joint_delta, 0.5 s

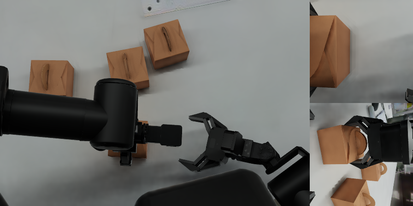R joints 40 -23 12 -121 4 0 41, 214 -43 80, 39 85 -36, 90 -43 -3, 102. L joints -85 28 -116 -128 68 72 3, 242 88 60, 0 0 -100, -97 25 0, 93. Camera 148 39 1050, 17 -4 -98, -20 -98 0

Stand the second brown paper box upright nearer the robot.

R419508558580517460532499 L479489477506517476508495
